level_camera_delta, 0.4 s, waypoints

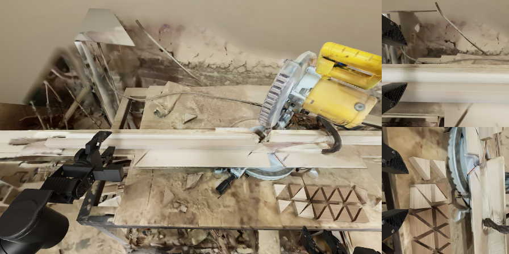R 404 673 121, 14 57 81, 99 0 -17, 58. L -303 562 406, 10 40 91, 0 92 -40, 61. Camera 749, 0 77 64, 100 0 0

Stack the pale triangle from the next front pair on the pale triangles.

R511501497499503500501 L500500500500500500501
